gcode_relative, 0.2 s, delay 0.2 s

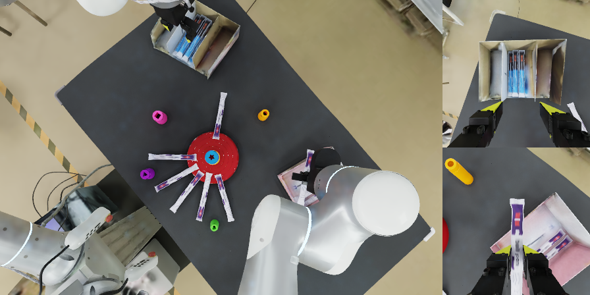R 765 -211 96, 3 3 -100, 64 -77 -1, 16. L 745 349 153, 0 0 -100, 33 -94 0, 59. Camera 601 -7 845, 3 4 -100, 77 -64 0

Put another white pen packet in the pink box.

T1 G91 G1 X4.6 Y-8.4 Z-1.9 A-0.2 B0.4 C-7.7 S0.0
T2 G91 G1 X0.0 Y0.0 Z0.0 A0.0 B0.0 C0.0 S60.1
